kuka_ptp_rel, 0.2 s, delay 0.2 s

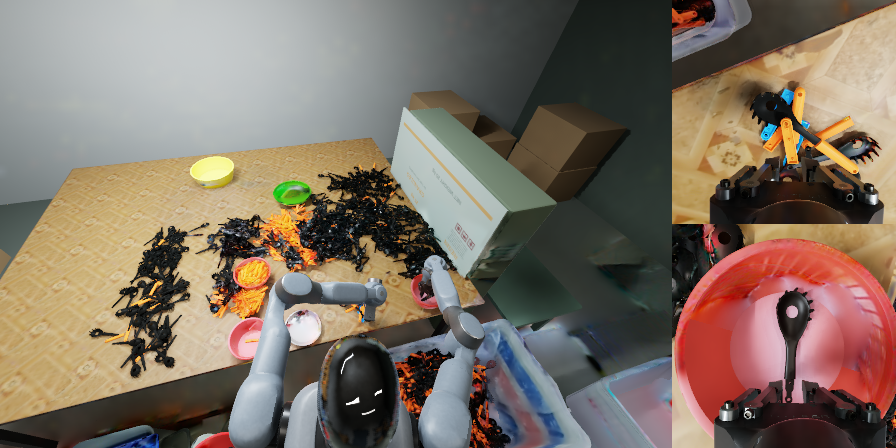R joints 9 63 -44 29 147 -37 68, 655 -393 34, 6 -8 -100, -77 -64 0, 20. L joints -30 -90 88 -70 22 -11 58, 568 -88 79, 36 2 -93, 6 100 4, 23. Camera -109 45 1310, 70 2 -71, 7 -100 3

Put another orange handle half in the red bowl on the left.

R: PTP_REL {A1 0.61, A2 -1.04, A3 0.47, A4 1.94, A5 0.85, A6 0.50, A7 1.89}
R: GRIP(23.7)
L: PTP_REL {A1 1.87, A2 -0.46, A3 -0.29, A4 1.84, A5 1.89, A6 -0.49, A7 -0.17}
L: GRIP(23.8)
